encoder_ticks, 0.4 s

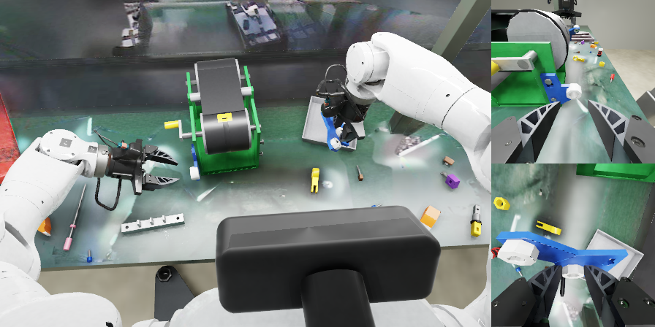R joints -16 -53 0 -61 0 15 73, 519 -234 136, 1 6 -100, 99 16 2, 32. L joints 47 -43 -28 -49 -40 -21 -73, 441 208 107, 8 -86 -50, -99 -10 1, 55. Camera 11 48 872, 50 -3 -87, -5 -100 0
1864,1442,2044,1352,2047,2215,2881,32,2588,1553,1731,1493,1596,1809,1223,55

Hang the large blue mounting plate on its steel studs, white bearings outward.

1865,1438,2054,1354,2049,2210,2886,0,2588,1553,1731,1493,1596,1809,1223,56
